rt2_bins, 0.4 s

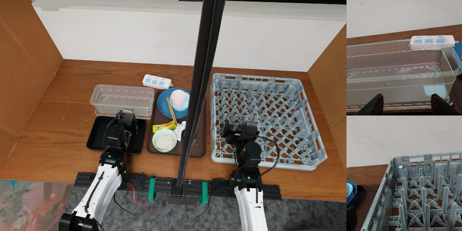R 242 -242 181, 100 3 -7, 2 -99 -10, 93. L 265 241 155, 97 2 -22, -1 -99 -14, 42. Camera -190 18 903, 53 2 -85, 6 -100 1

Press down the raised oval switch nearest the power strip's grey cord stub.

0 128 128 128 128 128 128 0 161 116 130 128 149 125 255
